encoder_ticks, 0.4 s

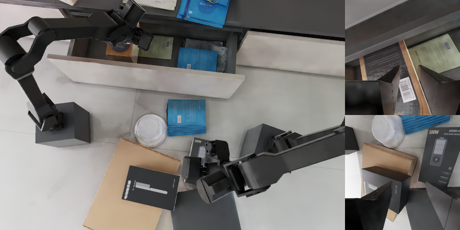R joints 43 79 49 -39 15 115, -102 -124 251, 6 43 -90, 3 -90 -43, 49. L joints 36 109 68 -20 -22 -14, 378 175 211, 58 0 -82, -28 -94 -20, 27. Camera -114 -33 970, 23 2 -97, 11 -99 1
2533,2950,2607,1604,2220,3351,49,2459,3289,2818,1821,1800,1887,27

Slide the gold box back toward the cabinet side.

2533,2950,2607,1604,2220,3351,50,2460,3306,2808,1851,1799,1885,28
